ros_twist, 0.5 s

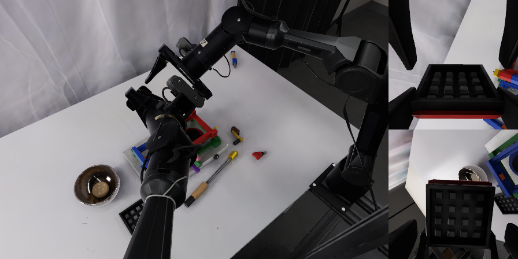R 391 18 272, 18 79 -59, -57 -40 -71, 97. L 369 62 267, 82 -28 -50, -57 -40 -72, 84. Camera 0 227 697, 49 -37 -79, -60 -80 0

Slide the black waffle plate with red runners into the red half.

right_twist: {linear: {x: 0.007, y: 0.025, z: -0.017}, angular: {x: 0.01, y: -0.01, z: 0.00}}
right_gripper: {position: 0.098}
left_twist: {linear: {x: 0.000, y: 0.000, z: 0.000}, angular: {x: 0.00, y: 0.00, z: 0.00}}
left_gripper: {position: 0.069}
